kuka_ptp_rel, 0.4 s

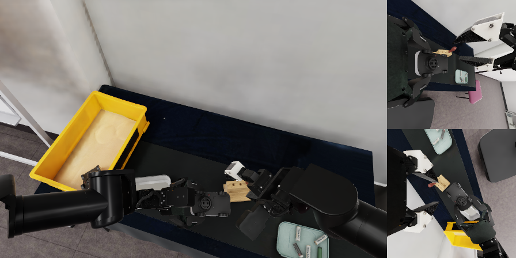R joints -78 -35 109 -93 22 0 40, 527 -15 222, 30 33 -90, 30 86 41, 83. L joints -41 48 -86 -92 31 10 -10, 444 69 191, 37 -63 -68, -93 -30 -22, 76. Camera 179 20 1058, 51 17 -84, 31 -95 0

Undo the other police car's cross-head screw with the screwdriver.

R: PTP_REL {A1 0.79, A2 -0.62, A3 -0.64, A4 -0.24, A5 2.53, A6 -0.27, A7 0.56}
L: GRIP(35.7)
